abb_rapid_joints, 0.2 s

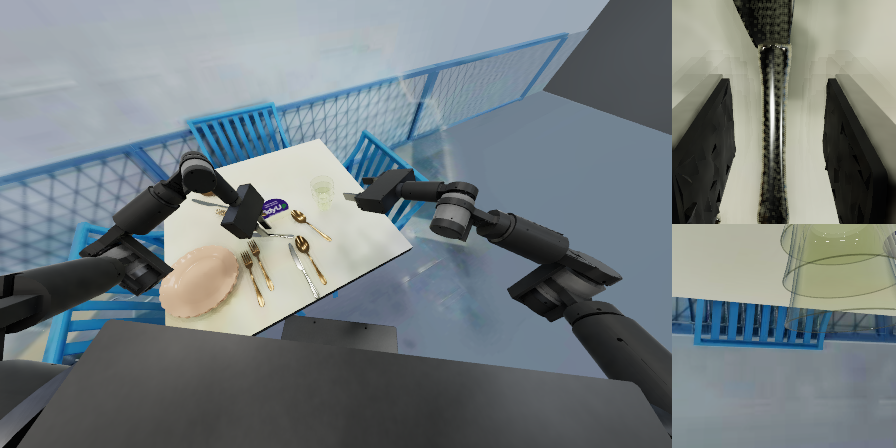R joints 156 -79 15 87 44 -44 26, 599 -15 170, 51 68 -53, -80 60 -1, 86. L joints -124 -66 133 -102 -51 97 -142, 493 301 30, 2 -26 -97, 100 5 0, 25. Torso joints 503. Base. Head 6 54. Camera 152 8 609, 56 6 -82, 10 -99 0
T_ROB_R: MoveAbsJ [156.4,-78.9,15.4,87.3,43.6,-44.3,26.0], vmax, fine, tool0;
T_ROB_R: g_MoveTo 86.0;
T_ROB_L: MoveAbsJ [-124.2,-65.9,132.8,-101.6,-51.5,97.4,-142.1], vmax, fine, tool0;
T_ROB_L: g_MoveTo 24.8;
Set_torso [503.3];
Set_base [0.0,0.0,0.0];
Set_head [5.7,54.5];

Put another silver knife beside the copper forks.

T_ROB_R: MoveAbsJ [158.0,-75.7,21.0,91.7,49.1,-49.9,22.5], vmax, fine, tool0;
T_ROB_L: g_MoveTo 25.3;
Set_head [5.7,54.3];
